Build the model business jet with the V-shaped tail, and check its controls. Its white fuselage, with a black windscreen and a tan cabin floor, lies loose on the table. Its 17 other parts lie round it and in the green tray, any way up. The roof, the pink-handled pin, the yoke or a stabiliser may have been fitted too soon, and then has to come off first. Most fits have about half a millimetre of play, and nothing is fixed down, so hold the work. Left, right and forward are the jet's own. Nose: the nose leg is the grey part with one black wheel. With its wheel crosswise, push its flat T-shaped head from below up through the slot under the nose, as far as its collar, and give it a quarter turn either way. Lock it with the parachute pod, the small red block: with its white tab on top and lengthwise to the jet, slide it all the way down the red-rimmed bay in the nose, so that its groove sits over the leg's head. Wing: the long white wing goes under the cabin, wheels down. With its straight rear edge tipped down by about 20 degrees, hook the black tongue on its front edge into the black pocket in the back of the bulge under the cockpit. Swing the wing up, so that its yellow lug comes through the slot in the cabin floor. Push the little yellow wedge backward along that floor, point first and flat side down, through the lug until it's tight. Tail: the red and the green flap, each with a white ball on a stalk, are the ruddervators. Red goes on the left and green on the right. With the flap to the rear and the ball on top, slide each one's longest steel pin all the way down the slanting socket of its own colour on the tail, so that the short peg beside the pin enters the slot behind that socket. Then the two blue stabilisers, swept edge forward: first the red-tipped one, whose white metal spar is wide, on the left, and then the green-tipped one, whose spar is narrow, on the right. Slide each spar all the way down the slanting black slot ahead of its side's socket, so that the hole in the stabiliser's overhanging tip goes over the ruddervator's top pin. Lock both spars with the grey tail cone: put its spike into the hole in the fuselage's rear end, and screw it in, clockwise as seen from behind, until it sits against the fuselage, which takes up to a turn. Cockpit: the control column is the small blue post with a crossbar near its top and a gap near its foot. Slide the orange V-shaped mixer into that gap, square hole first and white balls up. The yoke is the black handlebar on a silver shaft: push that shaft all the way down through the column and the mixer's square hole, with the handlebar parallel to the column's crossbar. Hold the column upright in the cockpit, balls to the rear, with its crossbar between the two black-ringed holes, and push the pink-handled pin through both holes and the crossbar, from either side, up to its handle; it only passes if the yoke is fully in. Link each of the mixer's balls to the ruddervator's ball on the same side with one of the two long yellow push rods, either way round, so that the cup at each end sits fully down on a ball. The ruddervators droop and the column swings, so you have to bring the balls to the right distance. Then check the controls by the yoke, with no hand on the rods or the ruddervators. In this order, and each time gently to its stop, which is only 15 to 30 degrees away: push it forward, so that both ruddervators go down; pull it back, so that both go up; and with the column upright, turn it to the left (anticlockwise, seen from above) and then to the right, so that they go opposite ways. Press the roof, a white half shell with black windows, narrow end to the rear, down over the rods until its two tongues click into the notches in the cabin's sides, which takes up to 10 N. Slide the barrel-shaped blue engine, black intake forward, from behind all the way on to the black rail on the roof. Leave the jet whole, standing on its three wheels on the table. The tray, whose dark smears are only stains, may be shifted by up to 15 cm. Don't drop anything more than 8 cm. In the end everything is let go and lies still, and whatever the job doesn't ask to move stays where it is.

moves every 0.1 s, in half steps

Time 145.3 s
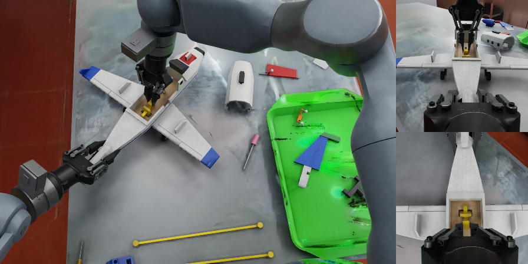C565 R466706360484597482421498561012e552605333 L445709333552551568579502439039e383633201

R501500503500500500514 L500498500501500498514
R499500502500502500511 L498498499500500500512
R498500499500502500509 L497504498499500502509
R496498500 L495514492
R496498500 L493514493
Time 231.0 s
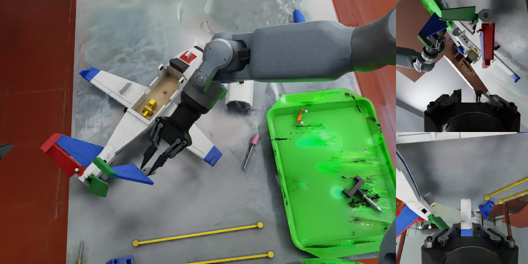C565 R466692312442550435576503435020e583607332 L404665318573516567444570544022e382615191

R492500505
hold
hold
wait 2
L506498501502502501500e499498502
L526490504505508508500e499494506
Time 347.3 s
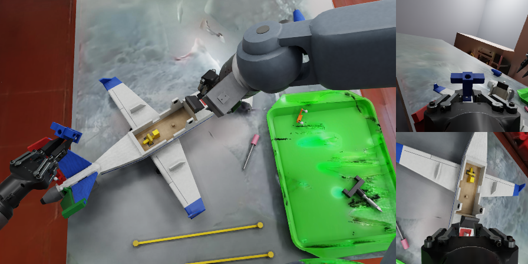C565 R502681346473592527434462564024e603572314 L428680326551524582586479453018e383609190

R588538533488526481500e489476491
R551518520493516489500e493484493
R523506509499506494500e497494498
R504500505
hold
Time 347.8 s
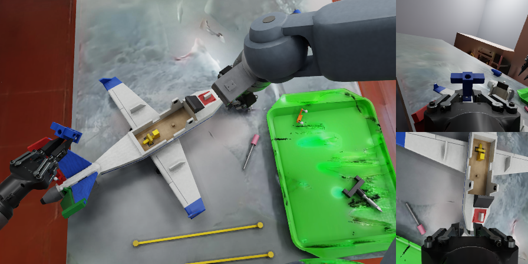C565 R511684350482595525438469572024e601569313 L428680326551524582586479453018e383609190

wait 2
R511504502499504497500e498498499
R538514507495512492500e496492495
R573524515490522486500e494482491
R608526527487534480500e490474486
R638524532486542477500e488466481
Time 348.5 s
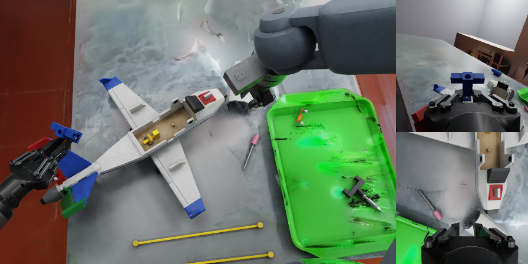C565 R528690352497598518450483585024e600565311 L428680326551524582586479453018e383609190

R660516531487550475500e489462477
R676504527485558474500e486460473
R678488524487562475500e485458472
R677474522492562479500e487458468
R668462514494562482500e488460467
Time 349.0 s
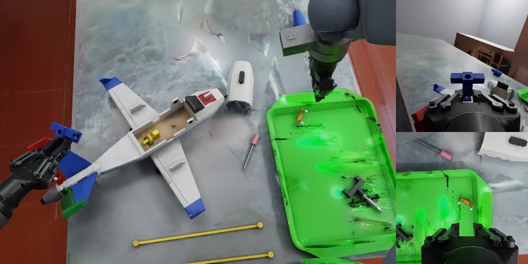C565 R570689356522598500498501600024e597556304 L428680326551524582586479453018e383609190

R655454509498560485500e489462465
R632450507500552488500e489468468
R607452503503544492500e492472471
R579460502503534495500e495480478
R547474501502520497500e497488486
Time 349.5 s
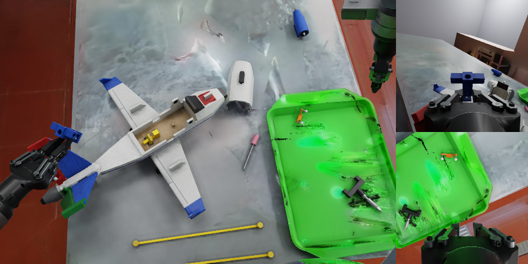C565 R597679357527596489537500593024e595549297 L428680326551524582586479453018e383609190

R518490502501508498500e499496494
R504496500
hold
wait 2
R477518500500500500507
R455538500500500500507
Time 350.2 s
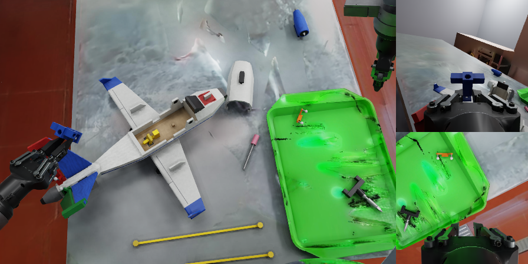C565 R596680358527596490539499592028e593550299 L428680326551524582586479453018e383609190

R428564495497498501516e441514546
R414578491498498499512e419518555
R411582492498498499519
R411584487498498499513
R425570491498498499515e420530545
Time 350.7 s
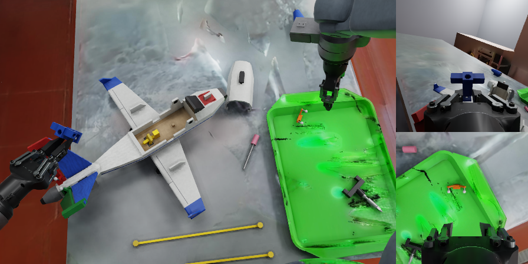C565 R574698357527596490539499592051e580556311 L428680326551524582586479453018e383609190

R437554492497498501509e406522534
R466534502499498497507
R483524501
R490512501e466504505
R496504500e472498499
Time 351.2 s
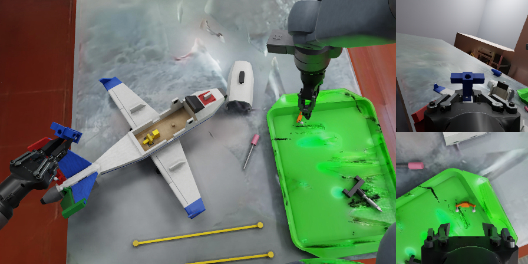C565 R567705356527596489538499592059e566560315 L428680326551524582586479453018e383609190

hold
hold
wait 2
R494524501500502500500
R488546504
R488558500500502500500e454538525
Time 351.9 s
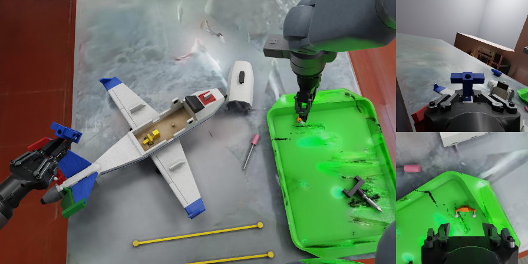C565 R565711357527596489540499592059e563563318 L428680326551524582586479453018e383609190

R493558500e450538523
R504542500
R508530498
R504514500
R503506499e492504502
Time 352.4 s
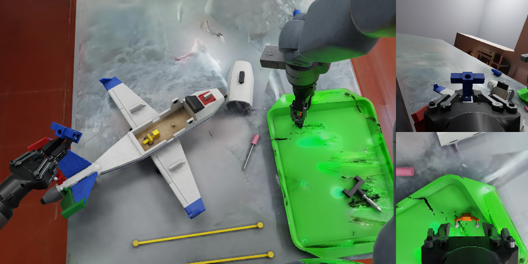C565 R566719356528596489540499592059e557568321 L428680326551524582586479453018e383609190

R499500502500502500460e491500499
R500500500500502500460
R500500500500500500460
R500500500500500500460
R500500500500500500460
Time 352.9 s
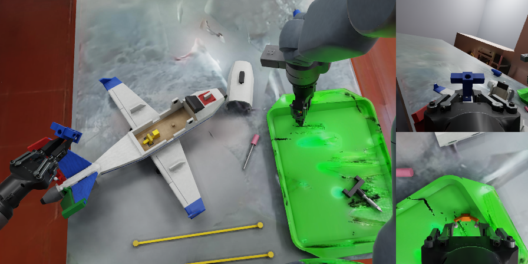C565 R566719357527596489541499591045e557568321 L428680326551524582586479453018e383609190

R500500500500500500460
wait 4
R500488500
R500474500
R503460499499496497490
R505452496498494496490
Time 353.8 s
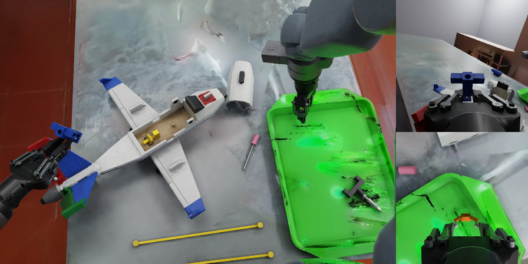C565 R566712356528595488538500592045e555565318 L428680326551524582586479453018e382608192

R510448495492482490490 L505504508496498502490
R518448494488472485490e459480479 L508508517492494502490
R515454495486470484490 L533518549474482508490
R518458497486470484490 L551530577457470513490
R518462497486470484490 L577520585454472514490
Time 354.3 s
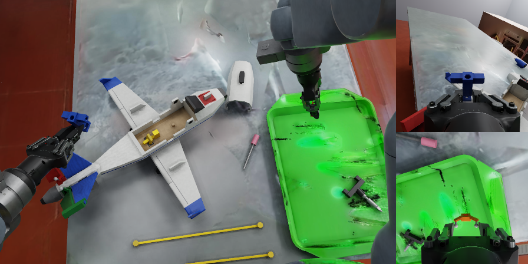C565 R571702354543589486516508598045e548561314 L432687338533547582594476476018e383604204

R518464497486470484490e492492490 L576526582452472513490
R517464496486470484490e503490492 L569530583453470515490
R513464494487470487490 L563530584452468517490
R504462493483460482490 L557534587453468515490
R498458492478450479490e476490485 L554530595453468515490
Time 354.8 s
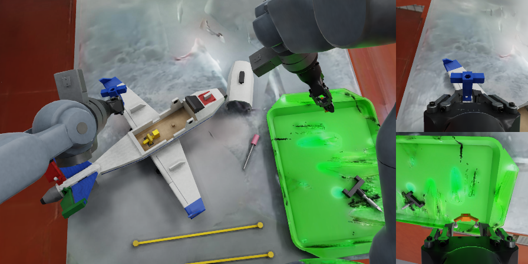C565 R575692353561579491485522596045e542559311 L449697358503583556598486515018e396592250

R489458491474440477490e482490484 L537524584461470513490
R481460488472438478490 L526514575472476511490e584544608
R459466491472430478490 L507512549481482507490e544558562
R440472498475426480490e505486489 L511510532489488503490
R419482497476424485490e516486493 L502502515494494501490
